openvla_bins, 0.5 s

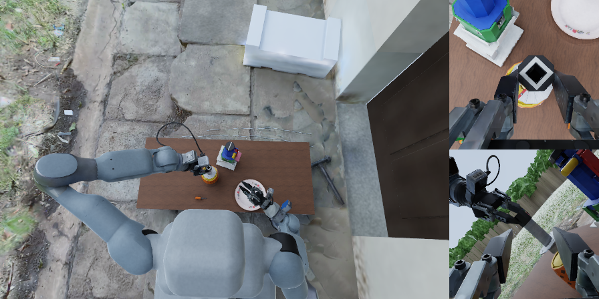R 86 173 1189, -77 -63 2, 32 -37 87, 42. L -79 92 1194, 50 18 85, 21 92 -32, 30. Camera 1529, 0 -31 -95

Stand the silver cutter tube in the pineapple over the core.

128 128 128 128 128 128 107 128 128 129 128 151 196 44
